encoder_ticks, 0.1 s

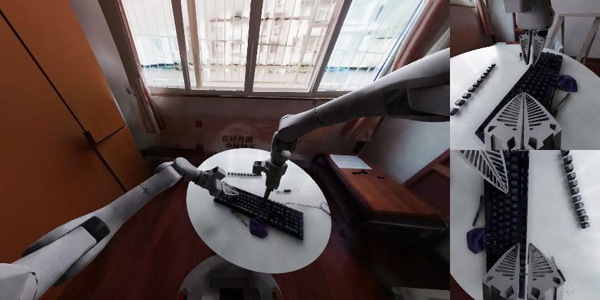R joints 63 -35 -139 -103 88 -52 13, 457 -197 48, 0 1 -100, 91 -42 -1, 21. L joints 27 40 38 -100 -11 27 -59, 475 -38 45, 6 -77 -63, -100 -8 -1, 0. Base. Camera 52 26 633, 82 -1 -57, -1 -100 0
2770,1648,472,871,3053,1458,2194,21,2357,2499,2482,908,1918,2355,1376,0,0,0,2048

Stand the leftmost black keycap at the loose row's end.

2768,1648,472,872,3053,1458,2194,21,2357,2500,2484,908,1920,2363,1377,0,0,0,2048
